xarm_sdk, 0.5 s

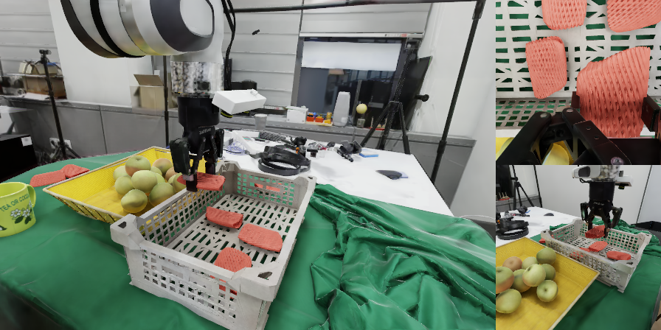R 459 -41 159, 1 -3 -100, -100 -2 -1, 60. Camera 93 -297 357, 86 38 -34, 42 -91 5
arm.set_servo_cartesian([458.6, -40.6, 159.3, -179.6, -1.7, -88.7])
arm.set_gripper_position(583)

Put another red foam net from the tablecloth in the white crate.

arm.set_servo_cartesian([460.5, -44.0, 86.6, -179.7, -0.2, -88.2])
arm.set_gripper_position(205)
